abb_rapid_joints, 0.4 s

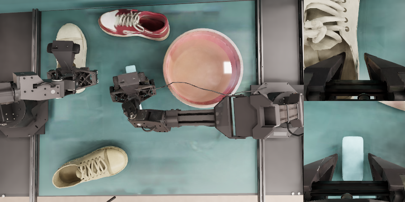R joints 3 43 -12 -54 65 110, 121 60 36, 73 13 -67, 18 -98 0, 52. L joints 13 -10 50 28 49 -95, 129 242 59, 35 1 -94, 0 -100 -1, 31. Camera 4 -9 854, 3 0 -100, 0 -100 0
T_ROB_R: MoveAbsJ [3.1,42.7,-12.0,-53.8,64.8,109.9], vmax, fine, tool0;
T_ROB_R: g_MoveTo 52.1;
T_ROB_L: MoveAbsJ [13.2,-10.1,49.8,28.0,48.9,-95.0], vmax, fine, tool0;
T_ROB_L: g_MoveTo 30.6;

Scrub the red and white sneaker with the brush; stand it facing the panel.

T_ROB_R: MoveAbsJ [3.9,38.8,-12.4,-52.0,67.9,106.3], vmax, fine, tool0;
T_ROB_R: g_MoveTo 51.0;
T_ROB_L: MoveAbsJ [10.4,-15.5,47.1,25.1,57.1,-93.4], vmax, fine, tool0;
T_ROB_L: g_MoveTo 31.8;
